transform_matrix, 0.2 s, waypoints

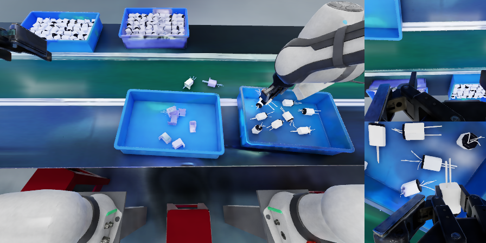R 406 -310 129, -3 0 -100, -46 89 2, 28. L 344 399 387, 44 2 -90, -1 100 2, 88. Camera 35 52 655, 46 -2 -89, -1 -100 2
right matrix: -0.886 -0.463 -0.025 0.406 -0.463 0.886 0.004 -0.310 0.021 0.015 -1.000 0.129; gripper: 0.028
left matrix: -0.898 -0.009 0.439 0.344 -0.001 1.000 0.019 0.399 -0.439 0.016 -0.898 0.387; gripper: 0.088

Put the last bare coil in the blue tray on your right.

right matrix: -0.989 -0.145 0.001 0.414 -0.145 0.989 0.001 -0.370 -0.001 0.001 -1.000 0.112; gripper: 0.000
